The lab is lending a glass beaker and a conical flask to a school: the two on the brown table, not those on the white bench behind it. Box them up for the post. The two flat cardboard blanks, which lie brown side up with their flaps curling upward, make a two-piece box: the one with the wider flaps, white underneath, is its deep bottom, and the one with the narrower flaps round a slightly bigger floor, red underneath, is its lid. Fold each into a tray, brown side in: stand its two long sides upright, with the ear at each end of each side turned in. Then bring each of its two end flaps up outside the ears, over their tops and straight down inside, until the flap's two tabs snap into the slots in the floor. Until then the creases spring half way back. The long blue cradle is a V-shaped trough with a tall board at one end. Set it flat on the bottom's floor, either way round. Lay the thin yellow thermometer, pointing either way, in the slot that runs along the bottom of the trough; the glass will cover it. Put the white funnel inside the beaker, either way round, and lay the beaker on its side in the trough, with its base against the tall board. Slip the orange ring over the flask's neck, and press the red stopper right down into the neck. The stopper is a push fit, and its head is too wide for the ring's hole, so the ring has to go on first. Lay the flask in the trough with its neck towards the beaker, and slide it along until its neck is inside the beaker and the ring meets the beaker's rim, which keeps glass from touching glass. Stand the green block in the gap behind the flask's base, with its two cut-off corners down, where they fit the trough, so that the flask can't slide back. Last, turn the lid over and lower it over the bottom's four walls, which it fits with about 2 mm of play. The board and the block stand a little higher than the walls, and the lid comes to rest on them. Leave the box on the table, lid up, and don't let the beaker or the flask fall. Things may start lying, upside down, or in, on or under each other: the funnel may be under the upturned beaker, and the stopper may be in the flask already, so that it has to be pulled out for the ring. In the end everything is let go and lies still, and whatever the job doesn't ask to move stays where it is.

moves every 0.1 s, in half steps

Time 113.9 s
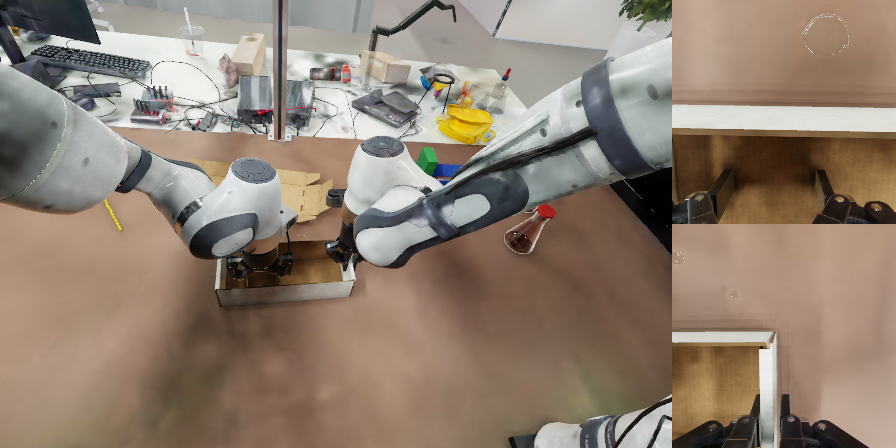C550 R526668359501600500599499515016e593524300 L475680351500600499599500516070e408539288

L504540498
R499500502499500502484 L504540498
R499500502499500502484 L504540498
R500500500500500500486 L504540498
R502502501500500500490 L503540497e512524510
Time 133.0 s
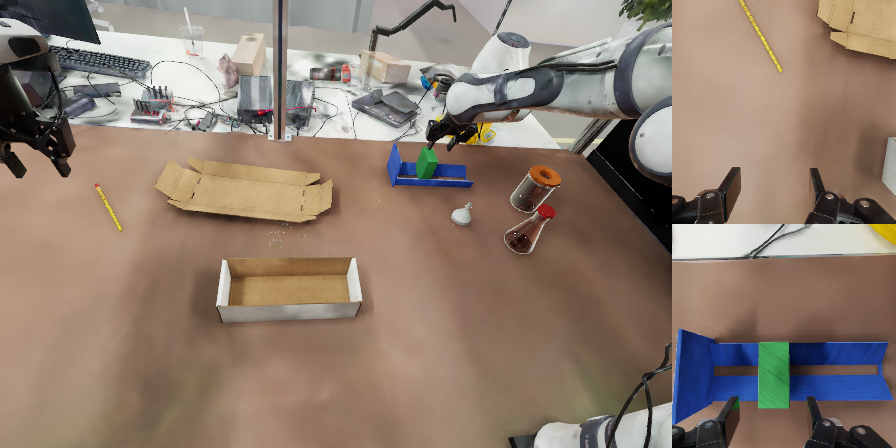C550 R593644455497597526600501507057e614540328 L388607354500600500599500516059e363506242

R496516520
R494516516
R493514515
R493512515
R494506513
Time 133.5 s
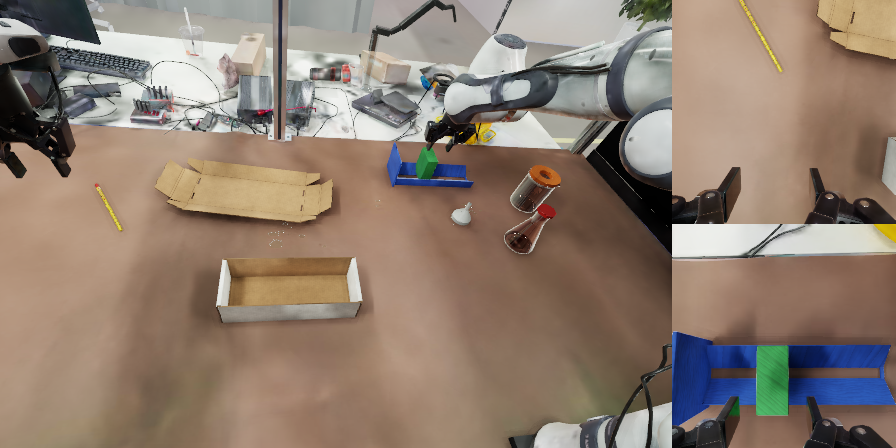C550 R593646456498597525600500508057e614542329 L388607354500600500599500516059e363506242

R495500509
R496496505
R497496500
R500496497
R503498497
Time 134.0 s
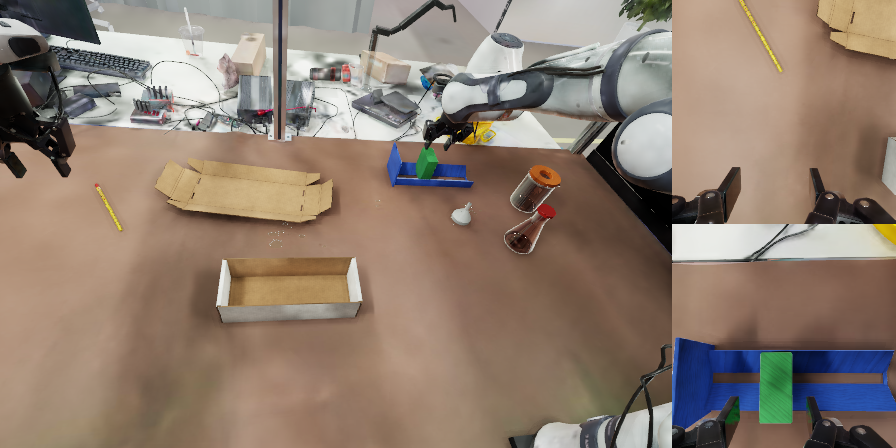C550 R592646458498597525600500508057e614544330 L388607354500600500599500516059e363506242

R504498495
R504498495
R504498495
R504500495
R504500495
R504498495
R504500495
R501500496
R501500496
R501500496
R501500496
R501498496
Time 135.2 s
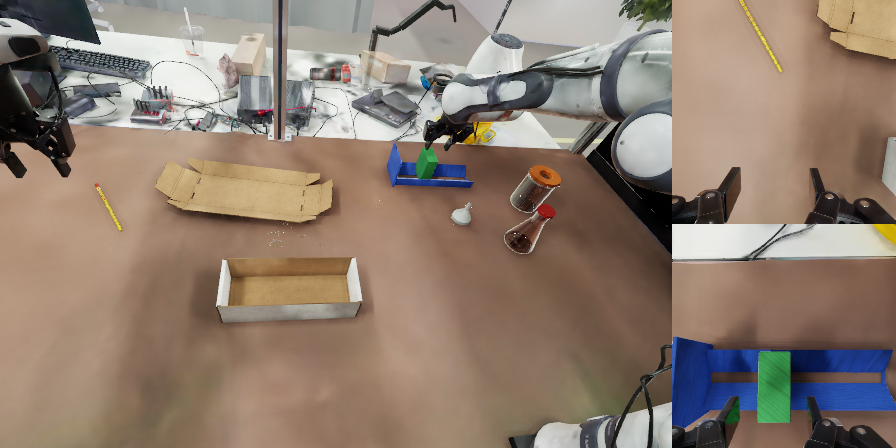C550 R592647457498597525600500508057e614543330 L388607354500600500599500516059e363506242

R500498497
R500496497
R501496498
hold
hold
hold
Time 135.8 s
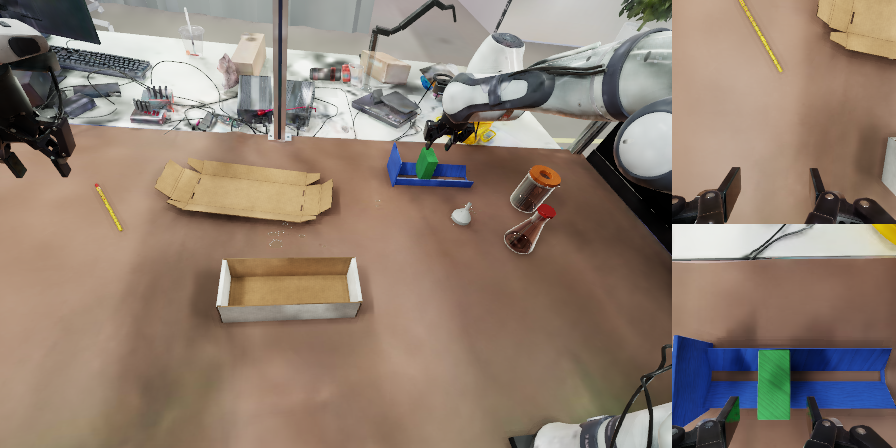C550 R592646457498597525600500508057e614543330 L388607354500600500599500516059e363506242

hold
R496524507
R494542516
R493544518
R492552525
R490552531
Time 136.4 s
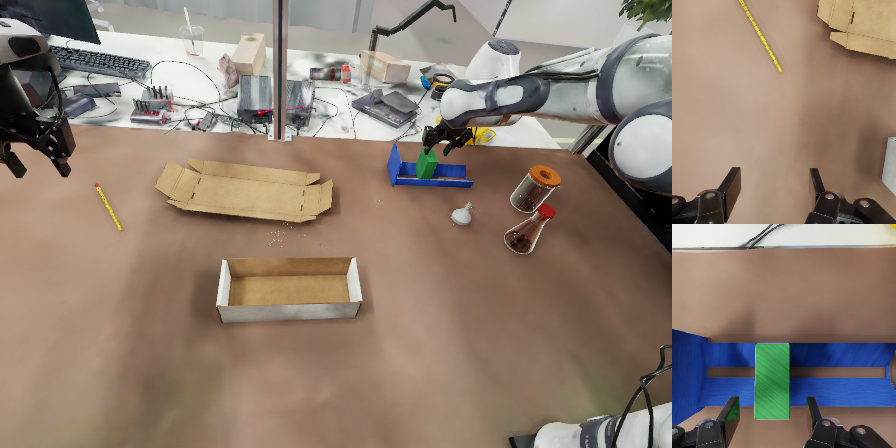C550 R593651456498597523600500508057e613544331 L388607354500600500599500516059e363506242

R492548535
R491536536
R491532536
R491528536506502502500
R491528536506502502500
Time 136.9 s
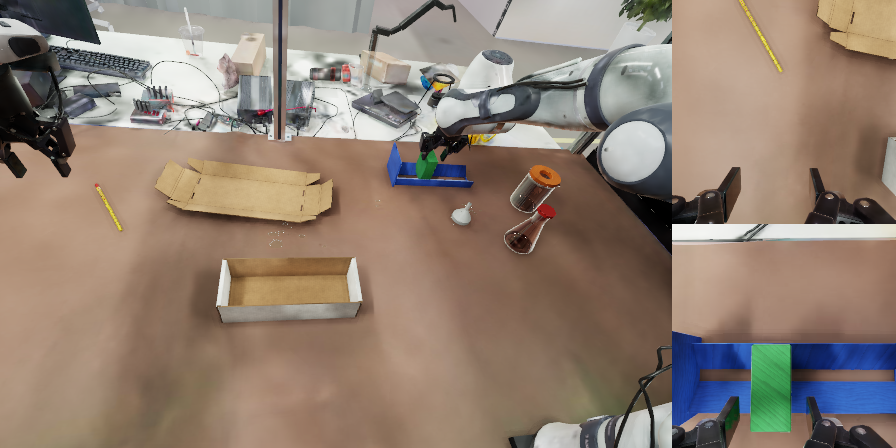C550 R592656456499597523600499508057e613548332 L388607354500600500599500516059e363506242

R491530536
R491530536
R492530538
R492524535
R493518533
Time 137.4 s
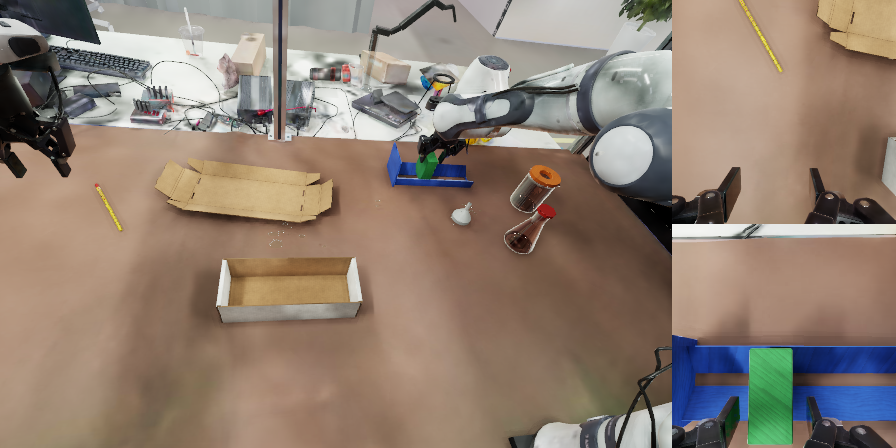C550 R592659457499597523600499508057e613550334 L388607354500600500599500516059e363506242

R493514530
R493510530
R493510530
R494510529
R495506522504500501460
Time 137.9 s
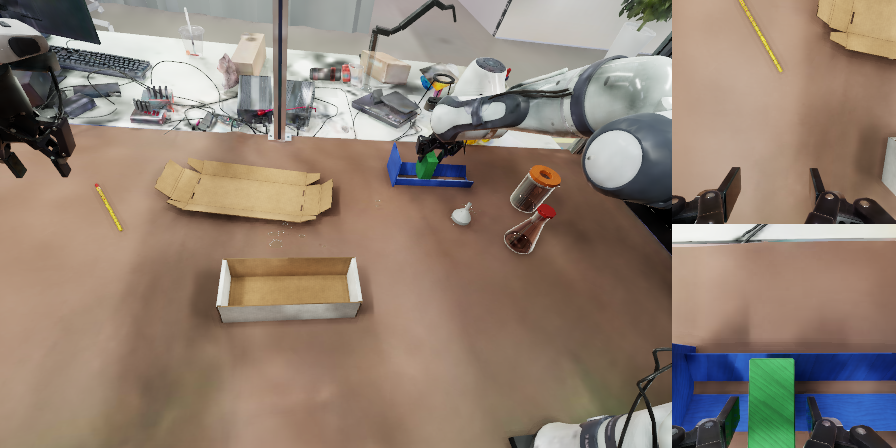C550 R592661460499597524600500508056e612552335 L388607354500600500599500516059e363506242

R497500516502500501460
R499496507502500501460
R500494503500500500460
R501494498500500500464
R501496496499500502465
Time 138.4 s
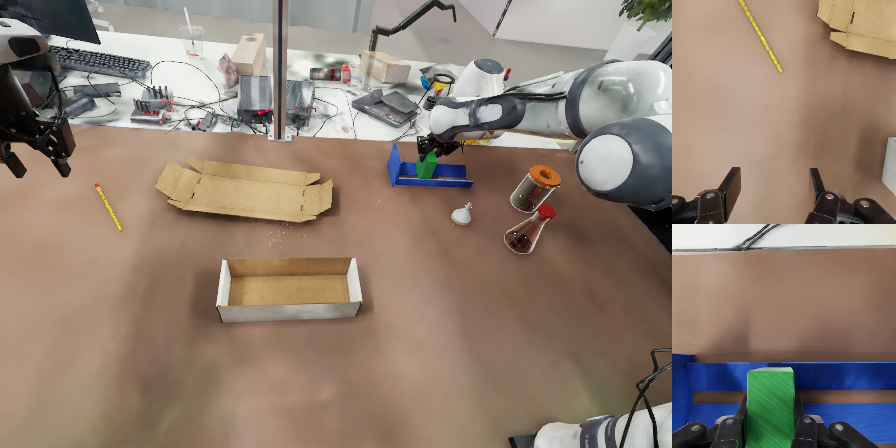C550 R591661462498597526600500508035e612554336 L388607354500600500599500516059e363506242

R501496496499500502465
R501496496499500502465
R499496494
R499496494
R498496496
R498496496
R499496494
R498496496
R499496494
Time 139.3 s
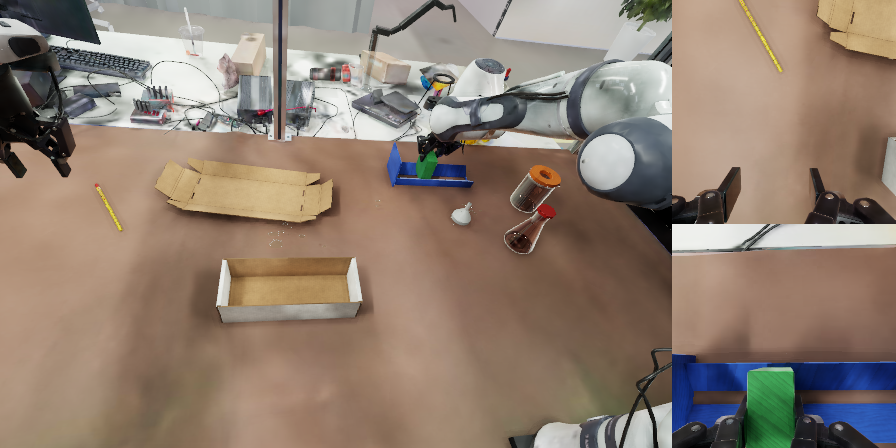C550 R591661462498597525600500507035e613554336 L388607354500600500599500516059e363506242

R499496494
R501498496
R502498494
R502500494
R501500496
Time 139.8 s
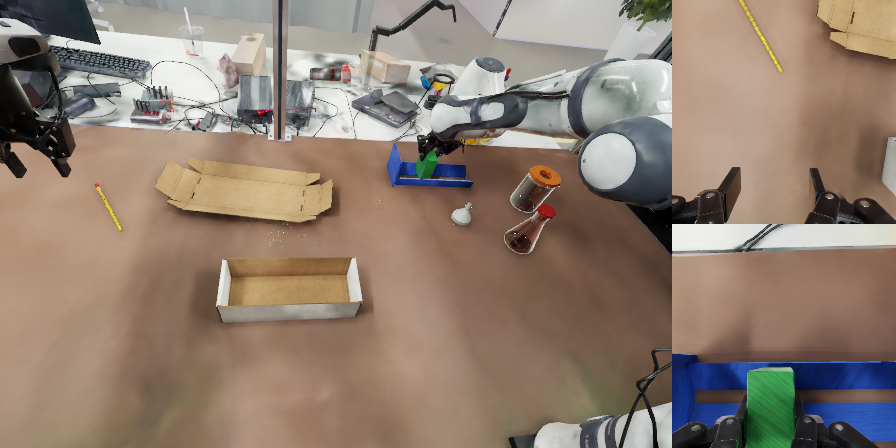C550 R591660462498597525600501507035e613554336 L388607354500600500599500516059e363506242

R501502496
R501502496
R501502496
hold
hold
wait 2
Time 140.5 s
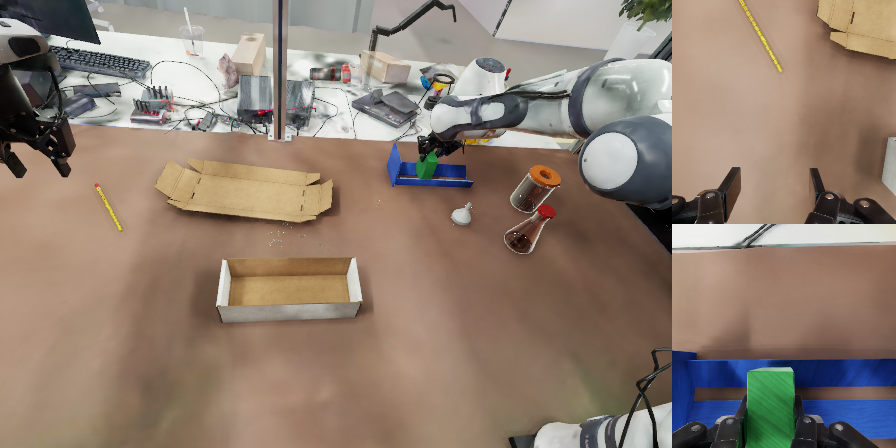C550 R591661461498597525600500507035e613553335 L388607354500600500599500516059e363506242

hold
R499464502
R499430502
R493390499501498498490
R489362494498496499490
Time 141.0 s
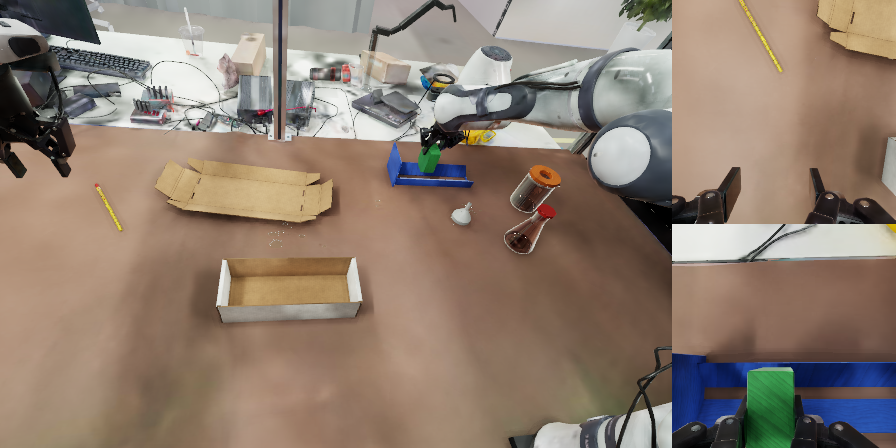C550 R591651462497597526600501508035e613550333 L388607354500600500599500517059e363506242

R482352488498494499490
R479352485498494499490
R463372479500494497490
R452392476498494496490
R433426471498492496490
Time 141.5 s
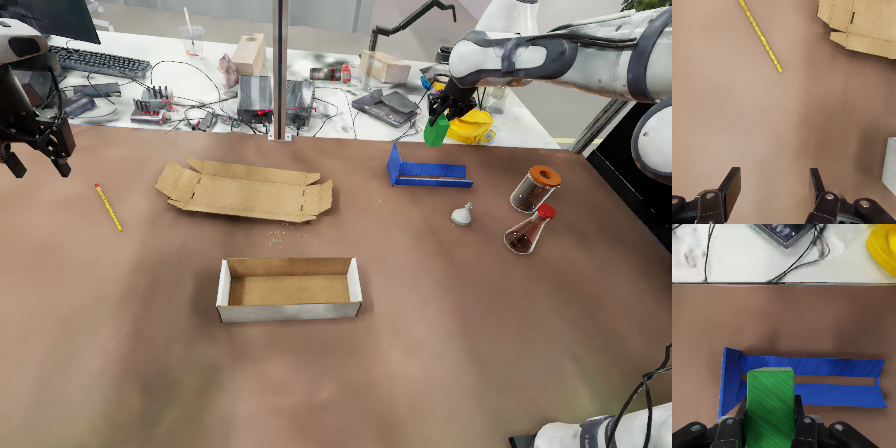C550 R585625458495597525599502512035e613539326 L388607354500600500599500517059e363506242

R425450469499490494490
R437474476499492494490
R435490475499494494490
R433500471501494496490
R427502468501494496490
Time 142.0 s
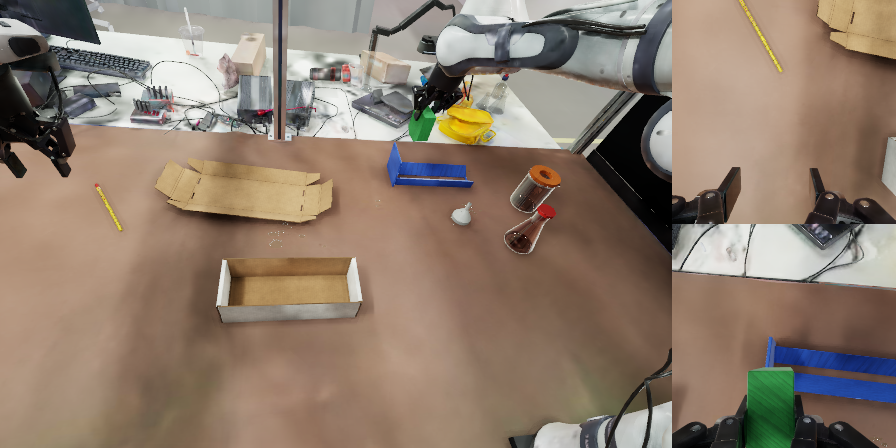C550 R570620452493597524598502520035e610536323 L388607354500600500599500517059e363506242

R420502465501494496490
R417502465504496495490
R420504468504496495490
R423518470504496495490
R425530474505494497490
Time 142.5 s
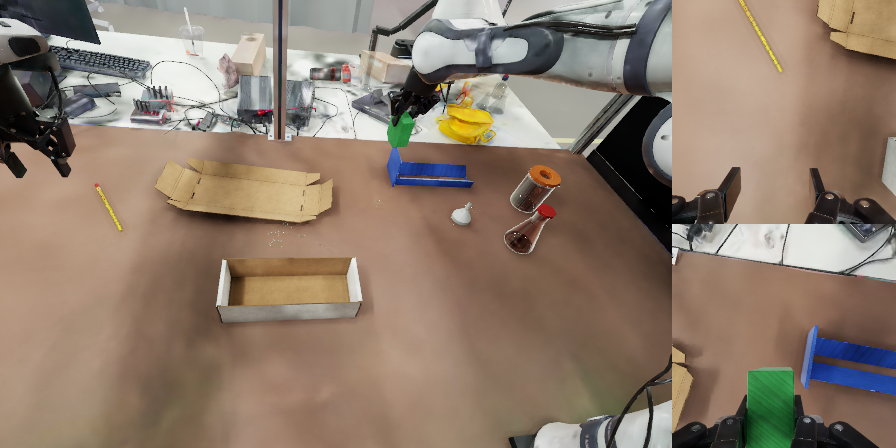C550 R554621444492597522596502527035e605534320 L388607354500600500599500517059e363506242

R443532484505496497490
R452550489
R460566495505502497490
R466564503507504498490
R471580510506506499490
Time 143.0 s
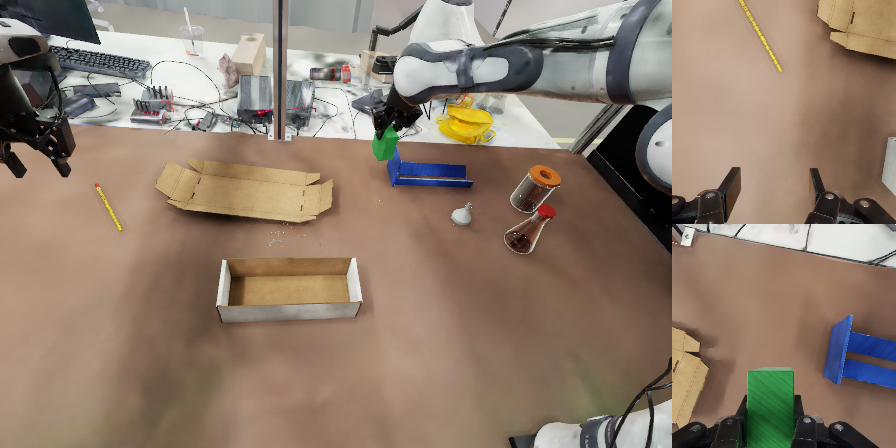C550 R546629438492597522595501530035e602535320 L388607354500600500599500517059e363506242

R476590514506506499490
R479598516506506499490
R482606519507504498490
R482606519507504498490
R482598519507504498490
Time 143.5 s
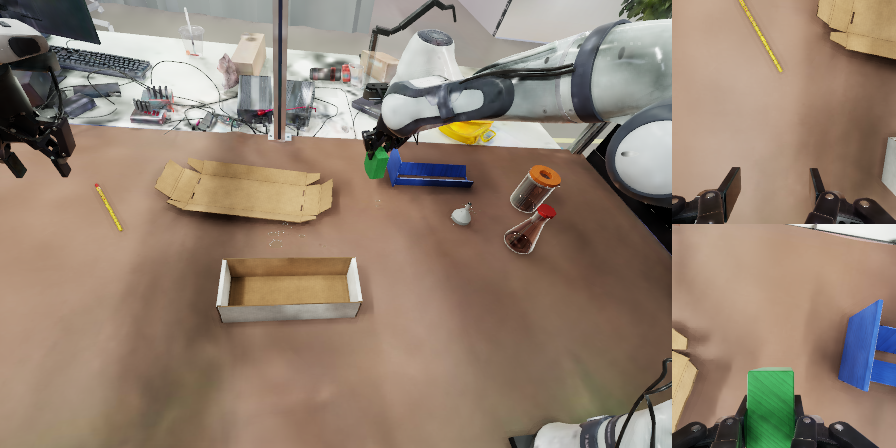C550 R543646437492597521596501530035e600540323 L388607354500600500599500517059e363506242

R485578518507504498490
R486564520507504498490
R488552521507504498490
R489546522507504498490
R491542524507504498490
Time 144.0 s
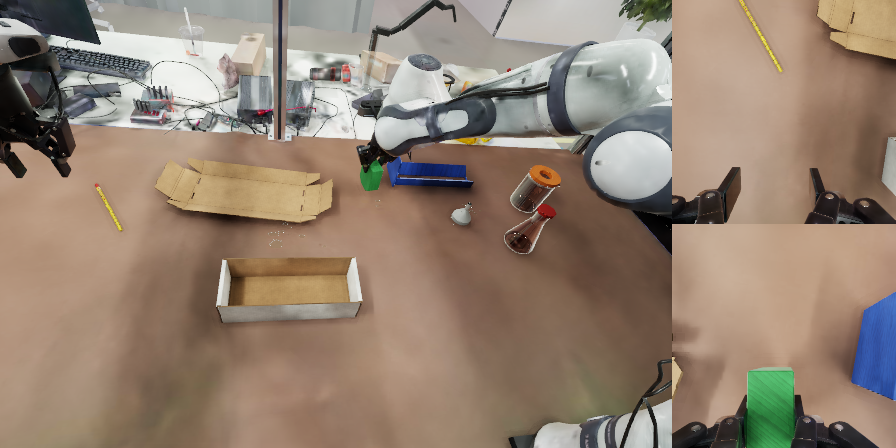C550 R542656436492597521595501530035e598545326 L388607354500600500599500517059e363506242

R491538524507506498490
R492534525507506498490
R492530525507504498490
R492530525507504498490
R492530525507504498490
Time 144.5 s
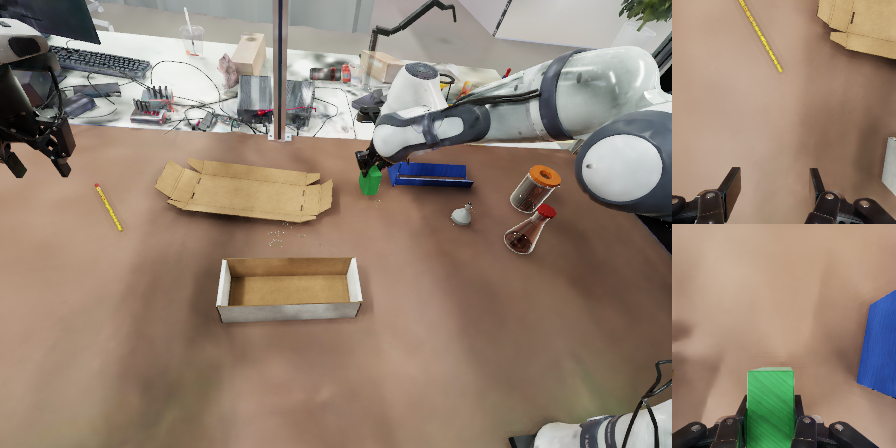C550 R542660436492597521596501529035e598547327 L388607354500600500599500517059e363506242

R491526526507504498490
R491522526507504498490
R493516528508504499490
R493512528508504499490
R493512528507504498490
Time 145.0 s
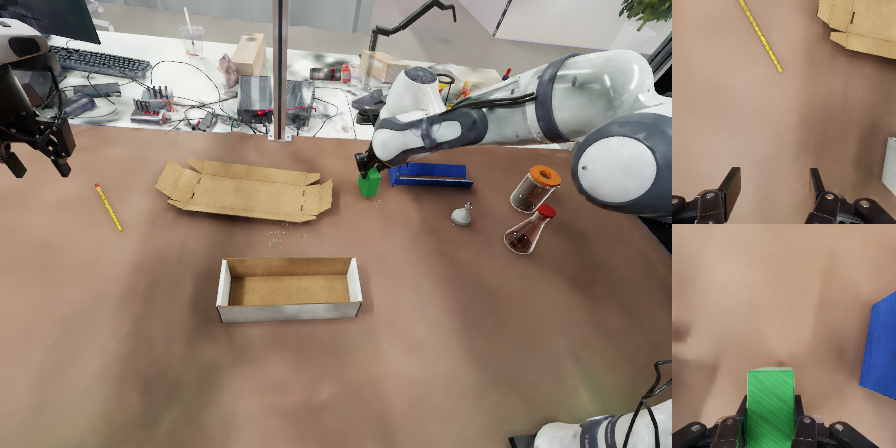C550 R542662437492597522596501529035e598548327 L388607354500600500599500517059e363506242

R494512523507504498490
R495510519
R494506513
R498502506
R500498503
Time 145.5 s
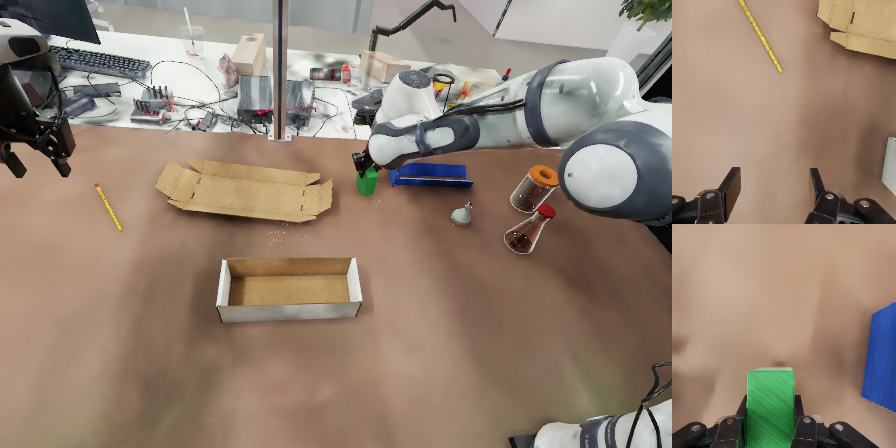C550 R541664439493597525596500527035e596550328 L388607354500600500599500517059e363506242

hold
R504498498
R503498497
R503498497
R501498496
R501498496
R501498496
R501498496
R501498496
R501498496
R501498496
R501498496
R501498496
R501498496
R503498497
R503498497
R501498496
R501498496
R501498496
R501498496
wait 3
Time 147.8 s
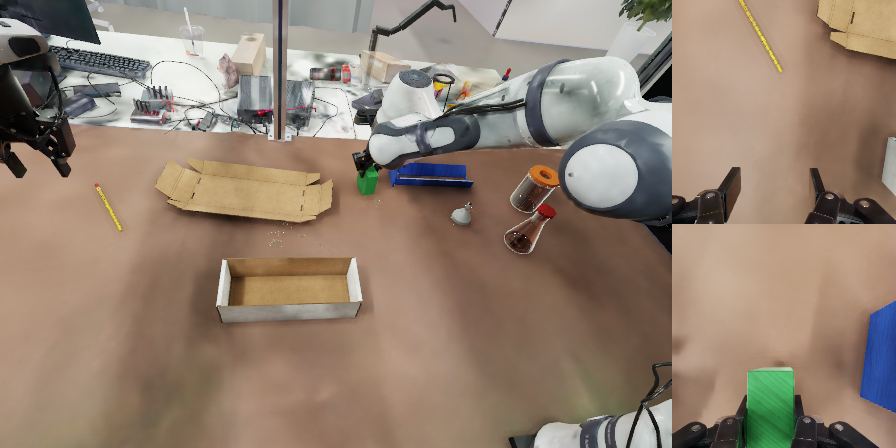C550 R541663439493597525596500527035e596550328 L388607354500600500599500517059e363506242

hold
hold
R500500500497500500525
R500500500497500500525
R499500502499500502525
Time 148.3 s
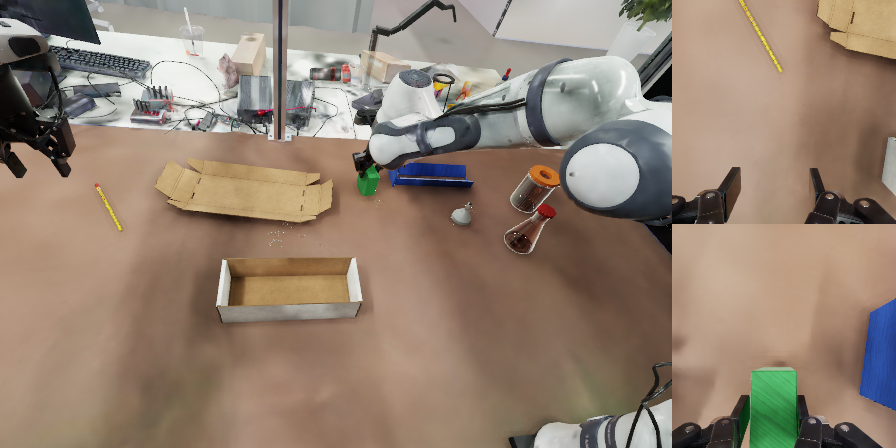C550 R541663439494597525596499527046e596550328 L388607354500600500599500517059e363506242

R499500502499500502519
R499504502499500502510
R502506501
R500506503
R500504503
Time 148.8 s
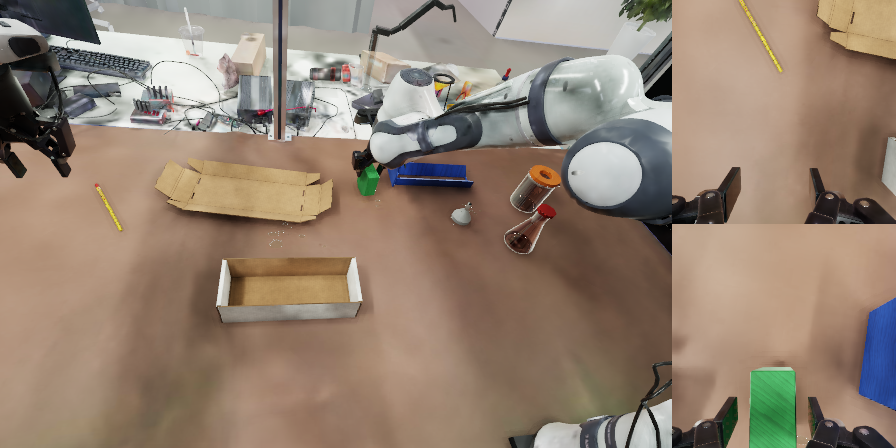C550 R542663439493597524596500527060e597549328 L388607354500600500599500517059e363506242

R497504503
R496504502
R496504502
R497504503
R497504503
R500478497
R502450488
R504424483
R508404475
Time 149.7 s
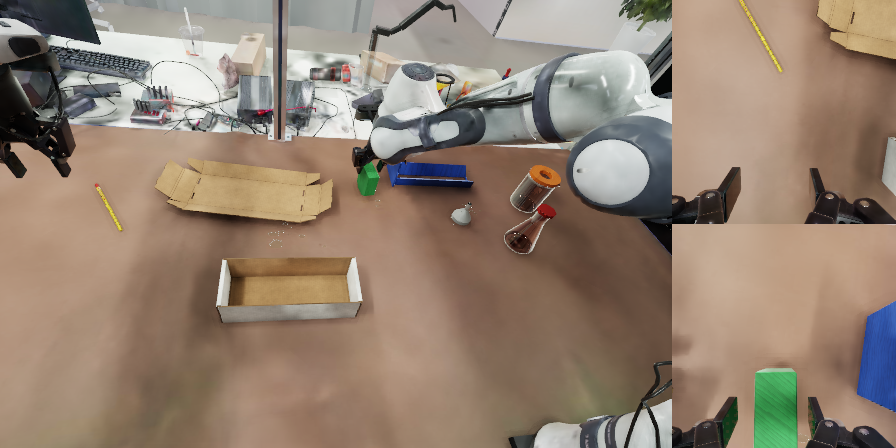C550 R541658439493597525596500527060e597548327 L388607354500600500599500517059e363506242

R510420472
R511448471
R512476473
R511494478
R511500481
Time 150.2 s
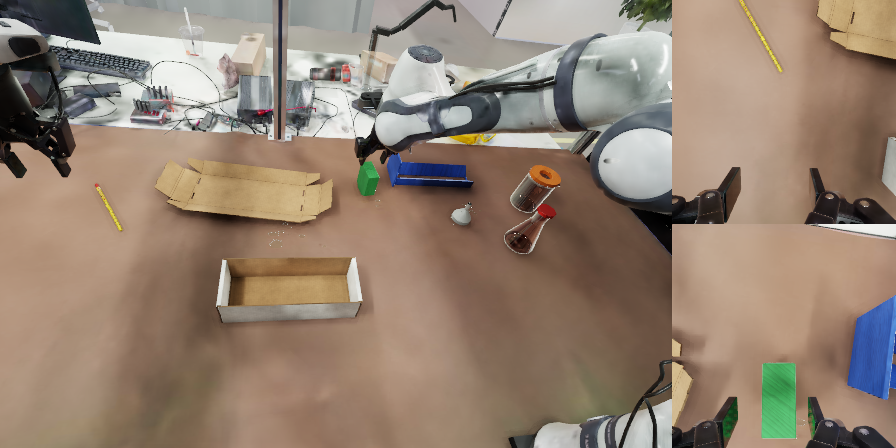C550 R541651437493597524596500527060e598542324 L388607354500600500599500517059e363506242

R509496486
R504492493
R501490498
R500492503
R499498504
